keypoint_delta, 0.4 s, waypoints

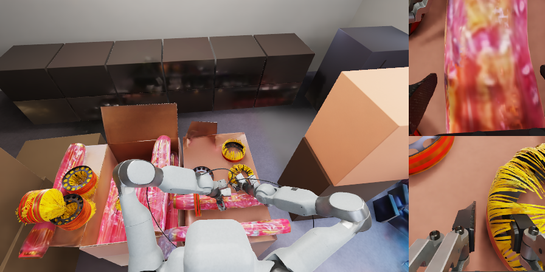R 184 1124 573, -41 72 56, 81 0 59, 29. L 129 1098 444, 41 91 10, 9 7 -99, 98. Camera 1901, 1 76 65, 100 -1 0

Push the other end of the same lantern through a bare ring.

R499510502524500518477500483 L506514501494498540502503459
